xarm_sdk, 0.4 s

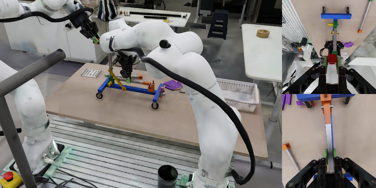R 421 89 112, 0 -18 -98, -100 1 0, 15. L 405 255 335, -1 -57 -82, 100 0 -1, 23. Camera -731 -326 829, 80 24 -55, 29 -96 0
right.set_servo_cartesian([420.7, 89.4, 111.8, -179.9, -10.2, -90.5])
right.set_gripper_position(153)
left.set_servo_cartesian([405.5, 255.0, 335.1, -179.6, 34.8, 90.0])
left.set_gripper_position(236)

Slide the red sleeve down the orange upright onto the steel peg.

right.set_servo_cartesian([420.9, 88.3, 111.9, -180.0, -10.2, -90.4])
right.set_gripper_position(0)
left.set_servo_cartesian([403.8, 264.6, 322.6, -180.2, 34.6, 89.7])
left.set_gripper_position(4)
